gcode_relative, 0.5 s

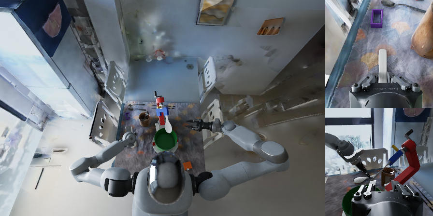R 435 -162 304, 24 91 -34, 97 -26 0, 38. L 450 283 17, 47 12 -87, 24 -97 -1, 22. Camera -87 26 1425, 50 -1 -87, 3 -100 2

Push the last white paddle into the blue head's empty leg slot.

T1 G91 G1 X0.0 Y0.0 Z0.0 A0.0 B0.0 C0.0 S38.6
T2 G91 G1 X-0.7 Y0.1 Z-1.3 A0.0 B0.0 C0.0 S0.0
